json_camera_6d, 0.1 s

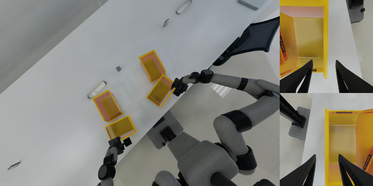R 258 -15 802, -29 51 81, -81 -58 7, 44. L -137 344 755, 18 3 98, 44 89 -11, 44. Camera 965, 0 -11 -99
{"right": {"position": [0.258, -0.015, 0.802], "rotation": [-0.507, 0.640, -0.576, -0.813, -0.577, 0.074], "gripper": 0.044}, "left": {"position": [-0.137, 0.344, 0.755], "rotation": [0.880, -0.449, -0.152, 0.437, 0.893, -0.106], "gripper": 0.044}}

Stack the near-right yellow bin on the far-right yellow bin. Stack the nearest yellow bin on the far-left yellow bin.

{"right": {"position": [0.254, -0.010, 0.811], "rotation": [-0.504, 0.645, -0.574, -0.815, -0.575, 0.070], "gripper": 0.045}, "left": {"position": [-0.135, 0.344, 0.765], "rotation": [0.879, -0.452, -0.151, 0.441, 0.892, -0.104], "gripper": 0.045}}
